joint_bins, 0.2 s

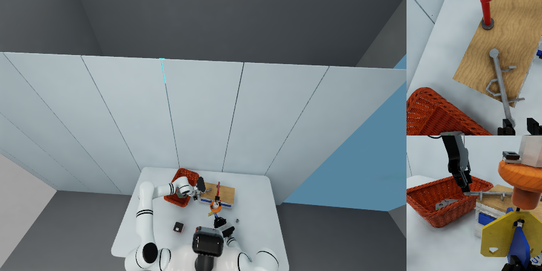R joints -43 118 -135 -110 -157 -14 -214, 276 -82 148, 76 37 -53, 44 -90 0, 5. L joints -76 -79 153 79 -79 -54 5, 415 72 177, 25 -17 -95, -93 -31 -19, 28. Camera -67 14 1340, 68 2 -73, 5 -100 2

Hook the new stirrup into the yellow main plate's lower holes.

128 128 128 128 128 128 128 0 150 141 134 163 171 155 110 114
